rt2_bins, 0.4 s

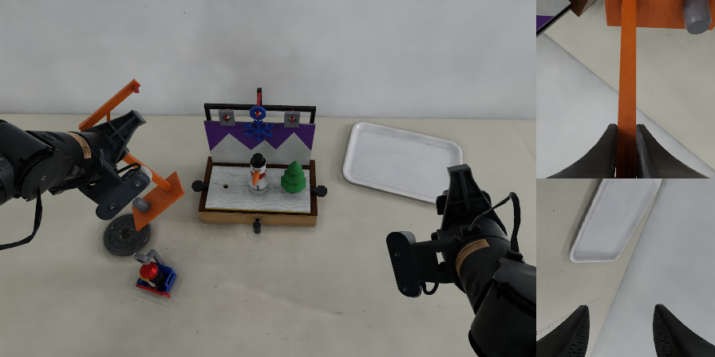R 325 -265 236, 78 -27 -57, 63 32 71, 43. L 428 238 215, 67 3 -74, -49 76 -42, 12. Camera 91 -20 628, 58 2 -81, 4 -100 0

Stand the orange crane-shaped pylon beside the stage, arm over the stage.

0 128 128 128 128 128 128 144 140 117 110 172 123 91 255
